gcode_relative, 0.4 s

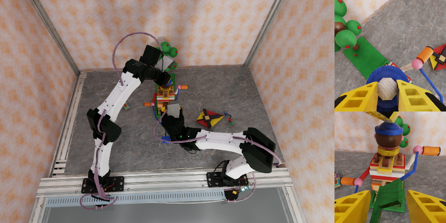R 297 -36 204, 96 10 -25, 10 -99 1, 46. L 439 -18 271, 47 -48 -74, -72 -69 0, 22. Camera -175 4 956, 52 -3 -85, -5 -100 0

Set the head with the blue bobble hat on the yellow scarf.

T1 G91 G1 X0.0 Y0.0 Z0.0 A0.0 B0.0 C0.0 S45.4
T2 G91 G1 X-1.8 Y0.4 Z-6.4 A-0.7 B-1.6 C-0.2 S0.0
